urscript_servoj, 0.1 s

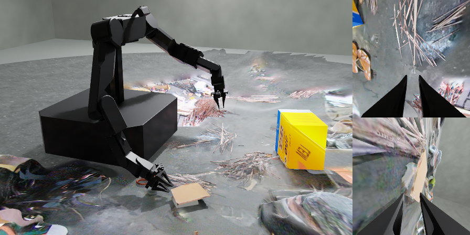R joints -13 35 70 -39 17 -37 2, 383 -402 44, 89 0 -46, 46 0 89, 34. L joints 33 -48 -47 68 9 -56 -33, 426 378 182, 19 -7 -98, -97 -18 -18, 24. Camera 901 -1732 893, -32 88 -34, 94 34 0
servoj([-0.2345, 0.6174, 1.2265, -0.6759, 0.2977, -0.6424, 0.0270]) # right
rq_move(169) # right
servoj([0.5769, -0.8374, -0.8132, 1.1864, 0.1606, -0.9816, -0.5777]) # left
rq_move(193) # left

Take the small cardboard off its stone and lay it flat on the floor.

servoj([-0.2582, 0.5942, 1.2216, -0.6253, 0.2924, -0.6331, 0.0039]) # right
rq_move(170) # right
rq_move(190) # left
